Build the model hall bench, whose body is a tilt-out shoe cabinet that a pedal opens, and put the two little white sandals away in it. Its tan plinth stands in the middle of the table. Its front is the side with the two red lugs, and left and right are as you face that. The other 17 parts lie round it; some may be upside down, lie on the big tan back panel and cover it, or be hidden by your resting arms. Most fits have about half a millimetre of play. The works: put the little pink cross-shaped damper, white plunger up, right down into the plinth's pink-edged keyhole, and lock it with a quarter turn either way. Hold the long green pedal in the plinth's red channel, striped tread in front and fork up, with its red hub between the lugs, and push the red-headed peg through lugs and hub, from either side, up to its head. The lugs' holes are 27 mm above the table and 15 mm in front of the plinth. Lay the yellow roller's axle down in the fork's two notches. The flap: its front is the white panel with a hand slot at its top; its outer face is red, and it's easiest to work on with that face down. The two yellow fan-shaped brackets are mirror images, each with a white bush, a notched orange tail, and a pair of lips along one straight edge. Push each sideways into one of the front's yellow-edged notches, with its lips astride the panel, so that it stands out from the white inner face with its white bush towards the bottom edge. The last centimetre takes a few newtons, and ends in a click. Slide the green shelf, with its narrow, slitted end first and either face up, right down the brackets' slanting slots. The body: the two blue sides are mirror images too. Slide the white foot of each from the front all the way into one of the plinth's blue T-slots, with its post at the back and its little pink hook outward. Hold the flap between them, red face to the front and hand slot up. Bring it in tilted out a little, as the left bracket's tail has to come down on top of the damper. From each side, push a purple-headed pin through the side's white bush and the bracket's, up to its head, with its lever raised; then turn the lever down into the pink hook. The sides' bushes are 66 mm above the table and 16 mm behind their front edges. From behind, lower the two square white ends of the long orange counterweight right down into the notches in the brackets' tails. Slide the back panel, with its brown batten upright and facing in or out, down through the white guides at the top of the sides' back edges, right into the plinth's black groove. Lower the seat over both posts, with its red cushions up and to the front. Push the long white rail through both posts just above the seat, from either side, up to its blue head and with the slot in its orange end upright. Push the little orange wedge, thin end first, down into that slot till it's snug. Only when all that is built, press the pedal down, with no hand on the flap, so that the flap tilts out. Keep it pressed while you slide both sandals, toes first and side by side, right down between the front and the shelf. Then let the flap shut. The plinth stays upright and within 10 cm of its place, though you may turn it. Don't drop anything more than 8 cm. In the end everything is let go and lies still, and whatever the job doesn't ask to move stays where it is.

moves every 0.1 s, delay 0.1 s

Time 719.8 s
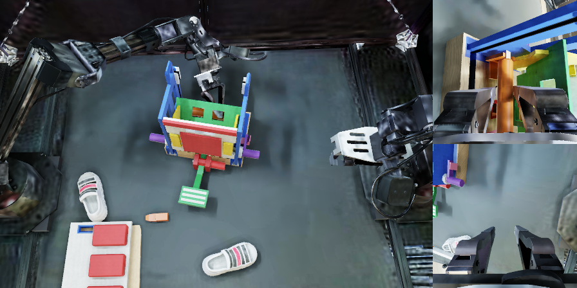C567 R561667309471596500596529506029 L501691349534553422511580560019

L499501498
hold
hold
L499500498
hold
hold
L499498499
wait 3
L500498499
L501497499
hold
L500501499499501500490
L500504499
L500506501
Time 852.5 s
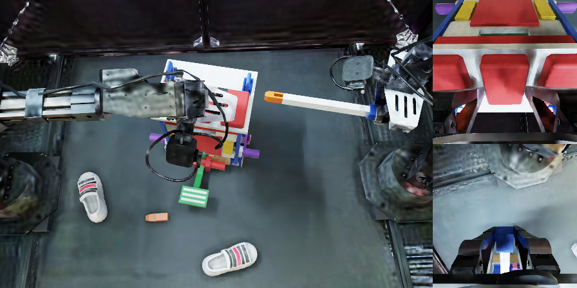C567 R579655330493600502479501402023 L492652339511586549598499480047

R497499500 L498509510503497502490
R497499500 L499511509503497502490
R496499501 L499510510503497502490
R496500500 L498510510503497502490
R497499500 L498510510502497502490
R497499500 L498510510503497502490
R497499500 L499509510503497502490
R497499500 L498510510503497502490
R497500500 L498510510503497502490
R497500500 L498510510503497502490
R497499501 L498509510503497502490
R497499501 L499509510503497502490
R497499500 L499509510503497502490
R497499501 L498509510503497502490
R497499501 L498510511503497502490
R497498501 L498510510503497502490
R497499500 L498510510503497502490
R497499501 L498509510503497502490
R497499501 L498509510503497502490
R497499501 L498510510503497502490
R498499500 L499509510503497502490
R497498501 L498510510503497502490
R498499500 L498509510503497502490
R497499500 L498509510503497502490
R498498500 L498509510503497502490
R498498500 L499510510503497502490
R498499500 L498509510503497502490
R498499500 L499511509502497503514
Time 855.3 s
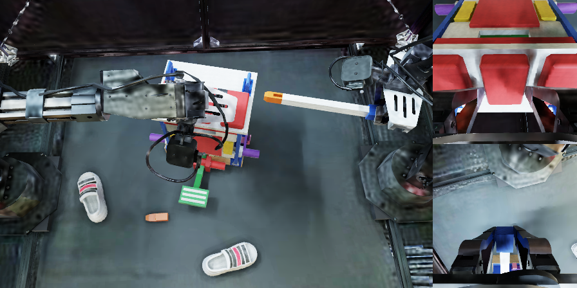C567 R578655330493600502479500402023 L492653339511586549598499480047

R498498500 L500512507502498503512
R498499500 L499512507502498503510
R498499500 L499510508503498503500
R498498500 L499511509503497503500
R498499500 L500511509503497503500
R498498500 L500510509503497502500
R498498500 L500511509503497502500
R498498500 L500511509503497502500
R498499500 L500510508503497502500
R498498500 L499511509503498503500
R498498500 L499510509503497503500
R498499500 L499511509503497503500
R498498500 L500510508503498502500
R498498500 L500511508502497502500
R498498501 L500510509503497502500
R498499500 L500510509502497502500
R498498500 L500511509503498503500
R498499500 L500510509502497502500
R498499500 L499510509502497502500
R498499500 L500511508503497502500
R498498501 L499511509503497503500
R498499500 L500511509503498503500
R498498500 L500511509503497502500
R498499500 L500510508502497502500
R498499500 L500511508502497502500
R498498500 L500511508503498502500
R494496504 L500505508503497501500
R491493507501499503490 L499501508503497501500
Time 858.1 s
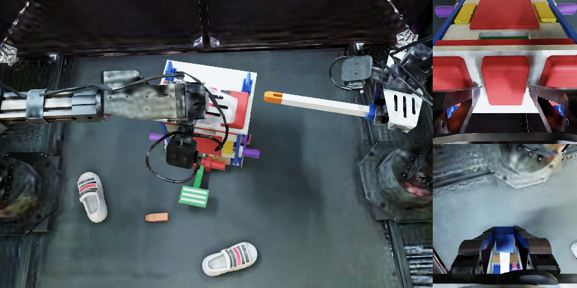C567 R578655330493600502479500402023 L492653339511587549598499480058

R491493511501498503490 L498494504502496500500
R492494514501499502490 L498486499501495498500
R493495513 L494483490498490493500
R494496511501500501490 L490482483495485489500
R498498505 L486494470490478486500
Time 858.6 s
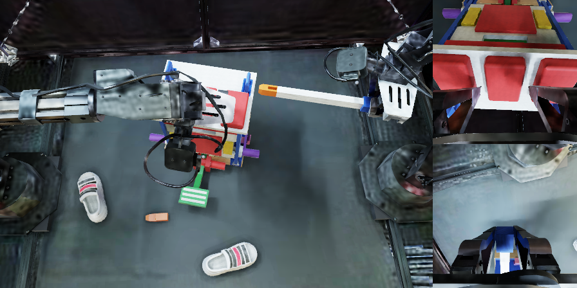C567 R576654334492600502480501402023 L490649335512588546599494486058

R501501501 L482509462486472486500
L478531459484468491500
L476543460484466495500
L476554465486463500500
L476559468487462503500
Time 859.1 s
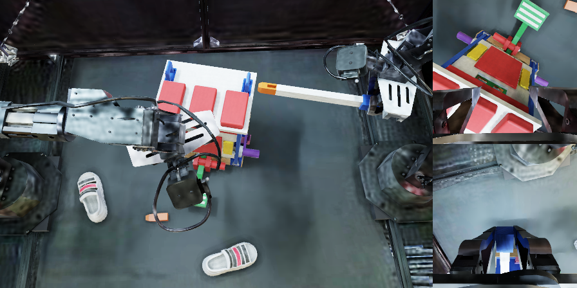C567 R575654334491600503481501402023 L484653316513594531593478528058

L478560472490461506500
L478563476491460508500
L479563479494460510500
L480562482496460511500
L481561486499461513500
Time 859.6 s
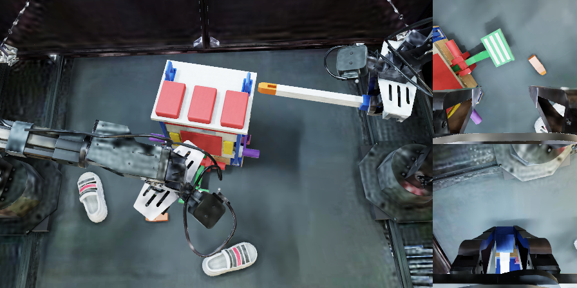C567 R576654334491600503481501402023 L475673300497599514561491579058

L481560489500461514500
L483556495502463513500
L484553501503464513500
L487542506504473511500
L489532510504481509500
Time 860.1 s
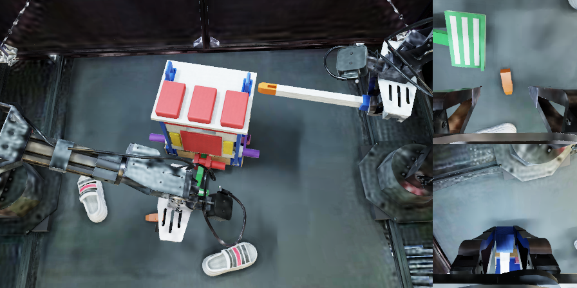C567 R576654334491600503481501402023 L469695290477597500506501600058

L493520510504490506500
L496514509503495504500
L496511509503497503500
L497510510504498503500
L497510511504498503500
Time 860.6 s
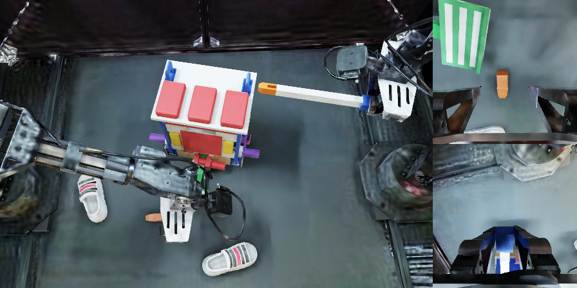C567 R576654334491600503481501402023 L468698289474596497496502600058

L497510511504498503500
L497510511504498503500
L497510511504498503500
L497510511504498503500
L497510511504498503500
L498510510504498503500
L498510510504498503500
L498508508503498502500
L499506509502498501500
L499505508502498501500
L499506508502498501500
L499506509502497501500
L498506508502498502500
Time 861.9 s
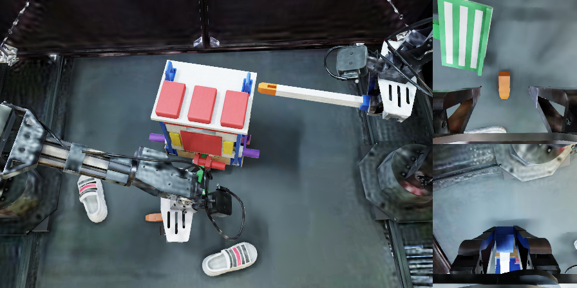C567 R576654334491600503481501402024 L468700290473596499496500600058

L498506508502498502500
L498505508502498502500
L498506508503498502500
L499505508502498501500
L499505509502498501500
L498506508503498502500
L498506508503497502500
L498505508502498501500
L498506508502498501500
R498498501 L498506508502498502500
R496496502 L498505508502498502500
R496495502 L498506508502498502500
R494495503 L498506507502498502500
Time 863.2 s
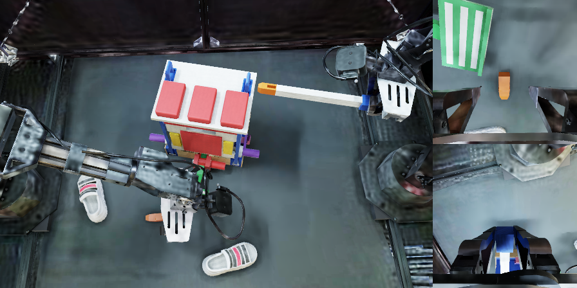C567 R575654335491600503481501402024 L468700290473596499496500600058

R492496503 L499505508502498501500
R491496503 L498505508502498501500
R491497503 L498505508502498502500
R492496502 L499505508502498502500
R491496502 L498506508503498502500
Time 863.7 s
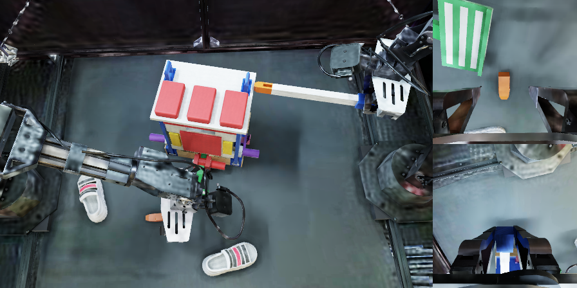C567 R573654335492600502481500402024 L468700290473596498496500600058

R500500500500500500490 L498506508502498501500
R500500500 L499506508502498501500
L498505508502498501500
L498505508503498502500
L498505508502498502500
L498505508502498502500
R499499500 L499506509502498501500
R501498499 L499506508502498501500
R503498498500500501490 L499505508502498502500
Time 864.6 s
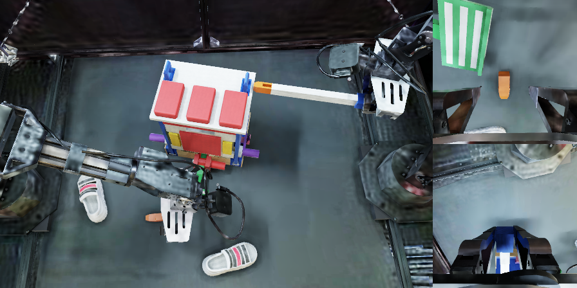C567 R573654335492600502481500402023 L468700290473596498496500600058

R504498498 L498506508502498502500
R504499499500501501490 L498505508502498501500
R503500499 L498505508503498502500
R502501500 L499505508502498501500
R502501499 L498505508502498501500
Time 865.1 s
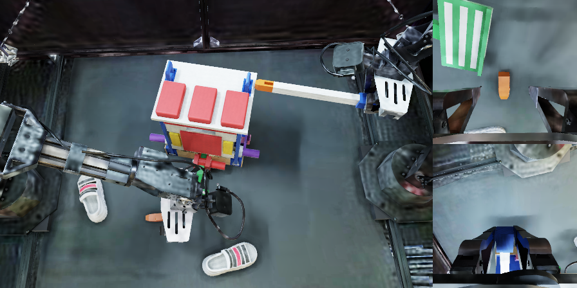C567 R574653335490599502480500402023 L468700290473596498496500600058

L498505508502498501500
L498506508502498502500
L498506508502498502500
L498505508502498502500
L498506508502498502500
L498505509502498502500
L499505509502498501500
L498505508502498501500
L498506508502498502500
L498506508502498502500
L498506508502498502500
L499505508503498501500
L498505509503498502500
L498505508502498502500
L498505508502498502500
L498506508502498501500
L499505508502498501500
L498506508502498502500
L499505508502498501500
L499505508502498501500
L498506508502498502500
L498505508502498502500
L498506509502498502500
L499505508503498501500
R499500501 L499505508502498501500
L498506508502498502500
R496499501 L499505508502498502500
R494496502501499501490 L498506508503498502500
R492495502 L499505509502498501500
R491495502 L499505508502498501500
R491497502 L499506509502498501500
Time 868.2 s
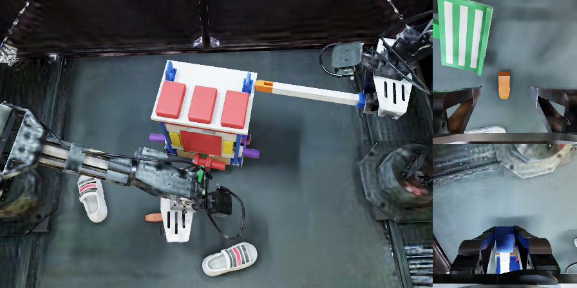C567 R574654335491600502481500402024 L468700290472596499496500600058

R491497502 L498505508502498501500
R492497502 L498506508502498502500
R492497501 L498506508502498502500
R491497502 L498505508502498502500
R491497501 L498506508503498502500
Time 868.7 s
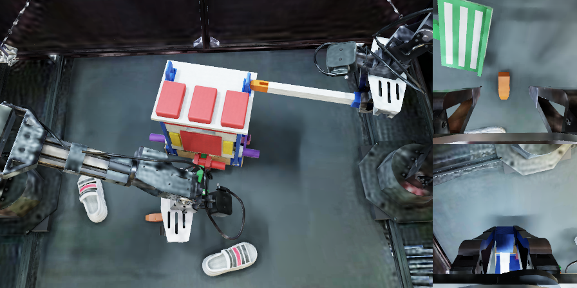C567 R571654336491600502481500402024 L468700290473596498496500600058

R491497501 L499505508503498501500
R493496501 L499505508502498501500
R494496501 L498506508502498502500
R497498501 L498506508502498502500
R499500500500501501490 L498506508502498501500
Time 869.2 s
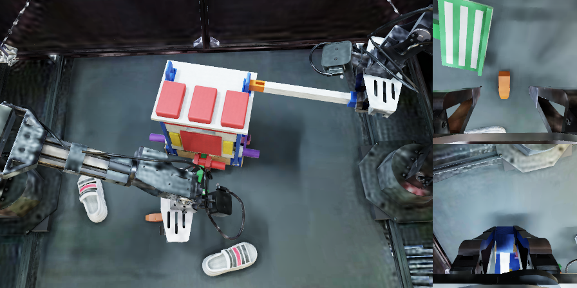C567 R569654336491600502481500402024 L468700290473596499496500600058

L498506508502498502500
L498506508502498502500
L498505508502498501500
L499506508502498501500
L498506508502498502500
L498506508502498502500
L498506508502498502500
L498505508503498502500
L498506508502498502500
L499505508502498501500
L499506508502498501500
L498506508503498502500
L498506508502498502500
L498505508502498501500
L499505508502498501500
L499505508502498501500
L498506508502498502500
L498505508502498502500
L498505509503498502500
L498506508502498502500
L499506508502498501500
L499506508502498501500
L498505508502498501500
L498505508502498501500
L499505508502498502500
R499501500500499499490 L498506509502498502500
R497500500 L498505509503498502500
R494500501 L499505508502498501500
R491499501501499500490 L498505508502498501500
R490497502 L499506509502498501500
R491497502 L498505508502498502500
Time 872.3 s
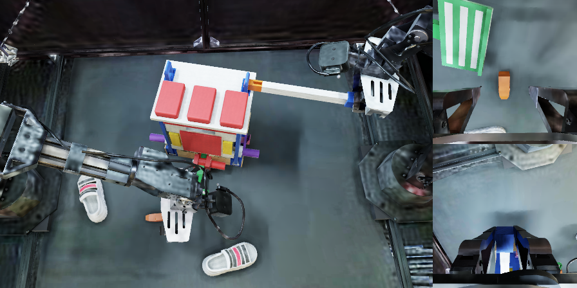C567 R568654336491600502480500402023 L468700290473596499496500600058

R492497503 L497505508502498502500
R490498503 L498505508502498502500
R490499502 L498506508503498502500
R490499502 L499505508503498501500
R489498502 L499505508502498501500
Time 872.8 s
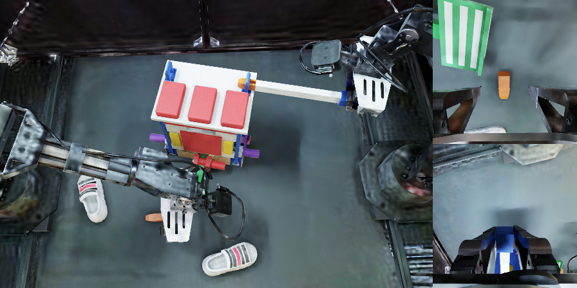C567 R565654337491600502480500402023 L468700290473596499496500600058

R489498502 L498506508502498502500
R490498503 L498505508502498501500
R489498502 L499505508502498501500
R489498502 L498506508502498502500
R489498502 L498506508502498502500
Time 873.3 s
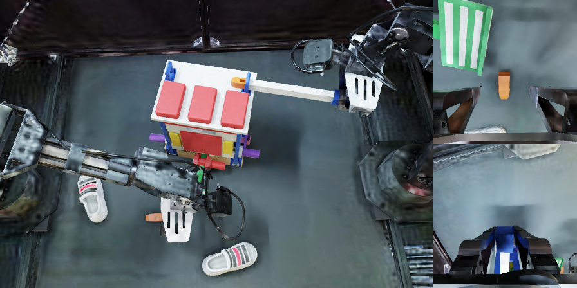C567 R561654337491600502480500402023 L468700290473596499496500600058

R489498503 L498505508502498501500
R490497502 L498505508502498501500
R490497502 L498506508502498502500
R489497503 L498505508502498502500
R489498502 L498505508502498502500
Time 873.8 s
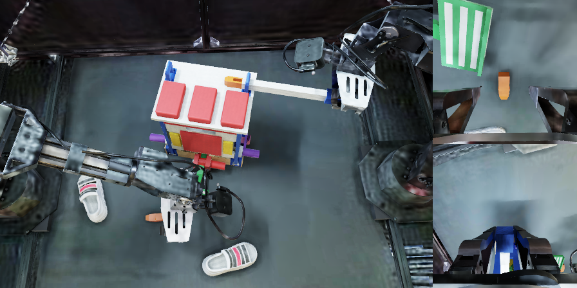C567 R558654338491600502480500402023 L468700290473596498496500600058

R489498502 L499505508502498501500
R489498502 L499505508503498501500
R490498502 L498506508503498502500
R490498502 L498506509502498502500
R489498502 L499505508
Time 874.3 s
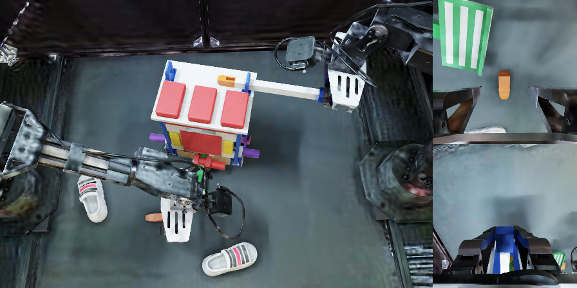C567 R554654339491600502480500402023 L468700290473596499496500600058

R489497502 L499505508502498501500
R489497502 L498506508502498501500
R490497502 L499506508502498501500
R490497502 L498506508502498502500
R489497502 L498505508502498502500
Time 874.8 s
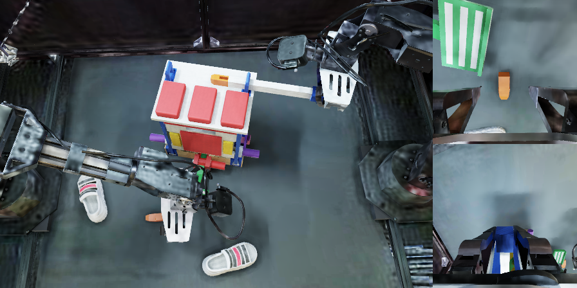C567 R551654339491600502480500402023 L468700290473596498495500600058

R489497502 L498506508502498502500
R489497502 L498505508503498502500
R489497502 L498506508502498502500
R488497501 L498506508502498501500
R488497501 L499506508502498501500
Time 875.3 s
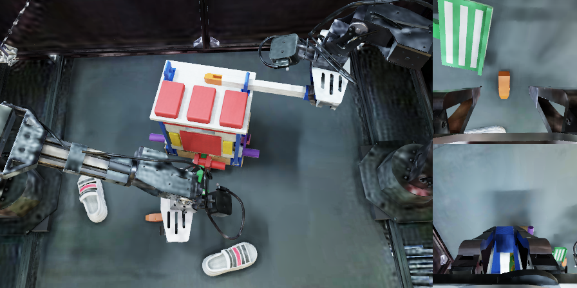C567 R547654340492600502480500402023 L468700290472596498495500600058

R488497502 L497505508502498502500
R489497502 L498506508502498502500
R489496502 L498505508502498502500
R489496502 L498505508502498501500
R489496501 L499505508502498501500
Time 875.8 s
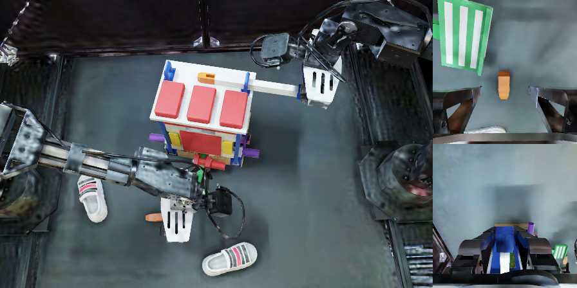C567 R544654341492600502480500402023 L468700290473596498495500600058

R488496502 L498506508502498502500
R488496501 L498506509503498502500
R488496501 L498505508502498502500
R488495501501499503490 L498505508502498501500
R488495502501499503490 L498506508502498501500
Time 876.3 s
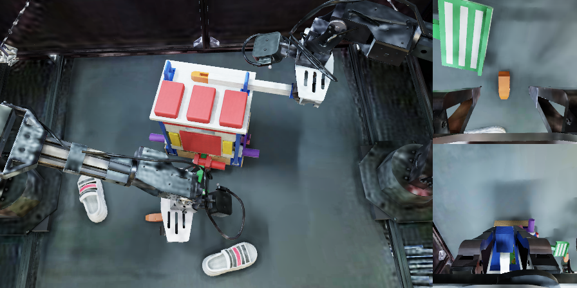C567 R541654341492600502480500402023 L468700290473596498495500600058

R487495502 L498506508502498502500
R488495501 L498505508502498502500
R488495501 L498505508502498502500
R488495501 L499505509503498501500
R488494502 L499506509502498501500
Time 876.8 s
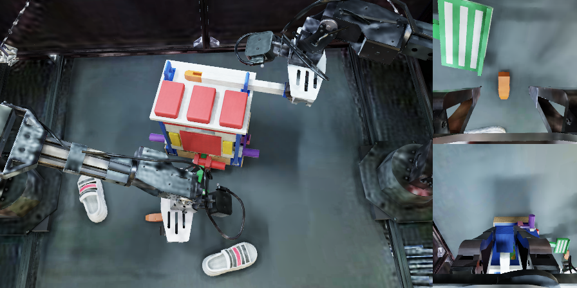C567 R537654342491600502480500402023 L468700290473596498495500600058

R487494501 L498506508502498502500
R489494501 L498505508502498502500
R490494501 L498505508502498501500
R489494502 L499505508502498501500
R493496502 L498506508502498502500
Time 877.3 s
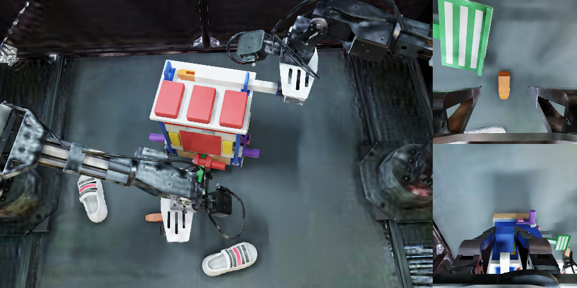C567 R534654343491600502480500402023 L468700290473596498495500600058

R497497502501500501490 L498506508502498502500
R498497501 L498506508502498502500
R498497500 L498505508503498502500
R499497500 L499506508502498501500
R499497501 L499506508502498501500
R499497501 L498505508502498501500
R499496500 L498506508502498502500
R499497500 L498506508502498502500
R498497501 L498506508503498502500
R498496501 L498506508503498502500
R498497500 L498506509502498501500
R498496500 L498506508502498501500
R499497500 L499505508502498501500
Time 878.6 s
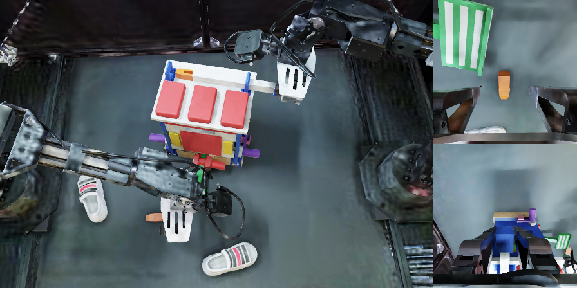C567 R533654343491600502480500402023 L468700290473596499495500600058

R499496500 L498505508502498502500
R499497501 L497505508502498502500
R499497500 L498506508502498502500
R499496500 L498506508503498502500
R499497500 L498506508502498502500
R498496500 L498505508502498501500
R499497501 L498506508502498502500
R499497501 L498506508502498502500
R499497500 L498505508502498501500
R499497501 L499505508502498501500
R499497501 L499505508502498502500
R499497500 L498505508502498502500
R499497500 L498505509502498502500
R499496501 L499505509502498501500
R499496500 L499505509502498501500
R496495499501498501490 L498506508502498501500
R494493500 L499506508502498501500
R492493499 L498505508502498502500
R492494500 L498505508502498502500
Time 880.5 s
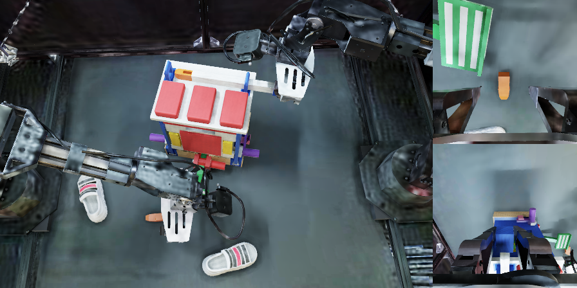C567 R532654343491600502480500402023 L468700290473596498495500600058

R500500500500500500490 L498505508502498502500
R500500500 L499505509502498501500
L499506508502498501500
L498506508502498502500
R497496501501500501490 L498506508502498502500
R496494502501499502490 L498505509503498502500
R493494500 L498505508502498502500
R490494499501498502490 L498506508502498501500
R492494498 L499506508502498501500
